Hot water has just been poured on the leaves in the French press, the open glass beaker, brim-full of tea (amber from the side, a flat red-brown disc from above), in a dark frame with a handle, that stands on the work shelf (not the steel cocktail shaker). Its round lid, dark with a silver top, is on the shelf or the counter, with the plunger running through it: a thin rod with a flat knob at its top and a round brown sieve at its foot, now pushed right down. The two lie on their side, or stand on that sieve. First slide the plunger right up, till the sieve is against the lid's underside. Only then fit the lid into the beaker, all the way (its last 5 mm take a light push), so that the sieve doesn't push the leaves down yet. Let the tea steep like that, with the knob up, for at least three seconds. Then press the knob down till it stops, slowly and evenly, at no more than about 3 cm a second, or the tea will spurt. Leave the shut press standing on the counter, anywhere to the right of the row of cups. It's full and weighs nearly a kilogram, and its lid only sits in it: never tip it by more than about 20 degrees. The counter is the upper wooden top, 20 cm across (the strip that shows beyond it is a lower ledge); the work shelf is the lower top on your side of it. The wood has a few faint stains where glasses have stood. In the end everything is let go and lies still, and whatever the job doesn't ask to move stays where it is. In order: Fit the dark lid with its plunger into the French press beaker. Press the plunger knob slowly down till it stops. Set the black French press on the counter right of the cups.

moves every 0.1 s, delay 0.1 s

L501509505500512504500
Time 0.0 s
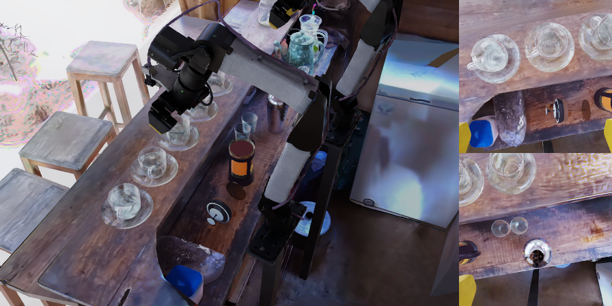C545 R539662557462590522551501586094 L465660437461589524552499585094

L503517510500525508500
L511534513500539511500
L515540514501548514500
L518546514501552516500
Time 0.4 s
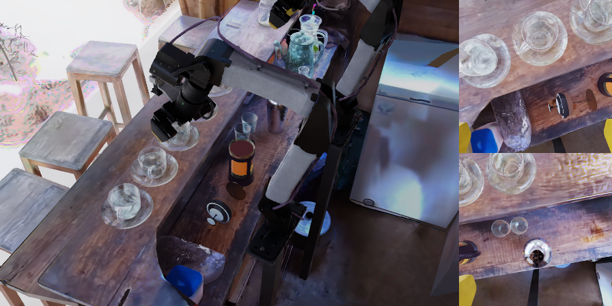C545 R539662557462590522551501586094 L468671438467590530569501572094

L517548515501554516500
L516551516501553516500
L516554515501552516500
L516556515502549516500
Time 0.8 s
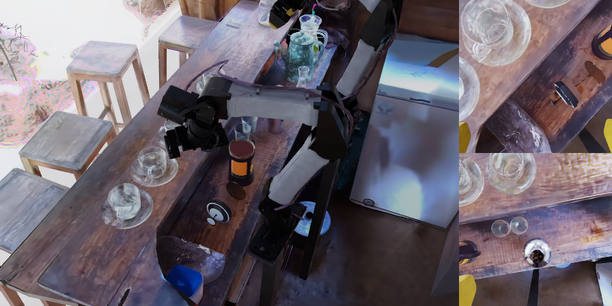C545 R539662557462590522551501586094 L476692439481589541595506531094

L516557515503546516500
L515557514503543516500
L514559513503541515500
L513562512503541513500
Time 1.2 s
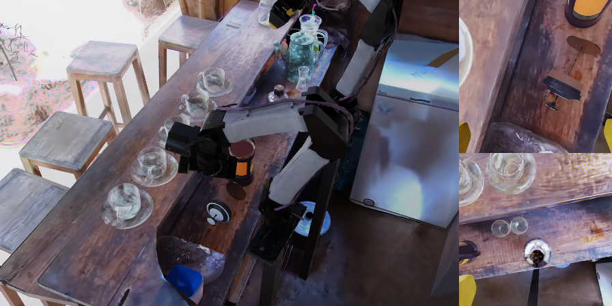C545 R539662557462590522551501586094 L484714441493589545599513489094

L514563511502542511500
L506553511503535509500
L498542511504527508500
L496534510504515504500
